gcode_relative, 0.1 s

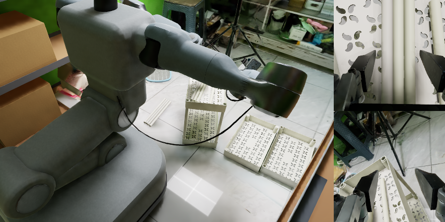R 494 -291 417, 81 41 -41, 22 -87 -45, 49. L 488 -122 298, 45 -4 -89, 27 -95 18, 56. Camera -498 -622 1054, 59 45 -67, 61 -79 0

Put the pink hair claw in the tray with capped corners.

T1 G91 G1 X0.0 Y0.0 Z0.0 A0.0 B0.0 C0.0 S50.1
T2 G91 G1 X0.0 Y0.0 Z0.0 A0.1 B-0.1 C-0.1 S56.4
